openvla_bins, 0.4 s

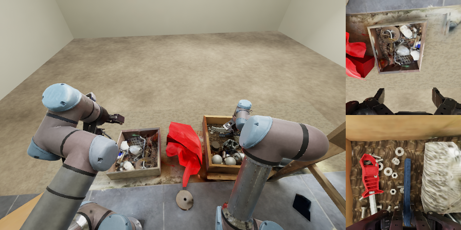R 443 148 1097, 1 69 72, -11 72 -68, 14. L -283 35 665, 2 26 97, -100 1 2, 87. Camera 922, -2 -69 -72

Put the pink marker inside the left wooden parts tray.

128 128 128 128 128 128 81 128 128 128 128 128 128 254
